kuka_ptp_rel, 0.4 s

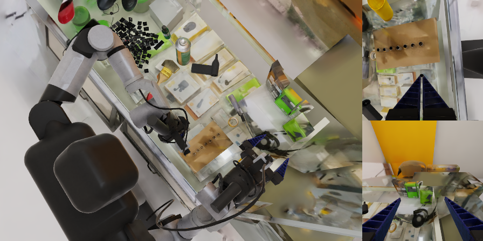R joints -25 -14 -10 -130 -16 71 -88, 538 -227 286, 96 13 -24, 13 -99 1, 103. L joints -86 53 -84 -124 64 57 82, 320 0 89, 19 -38 -91, -98 -1 -20, 7. Camera 213 -160 1379, 11 16 -98, 83 -56 0

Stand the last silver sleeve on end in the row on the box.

R: GRIP(103.4)
L: PTP_REL {A1 4.47, A2 0.55, A3 1.53, A4 -4.12, A5 -9.36, A6 -2.35, A7 -9.24}
L: GRIP(0.0)
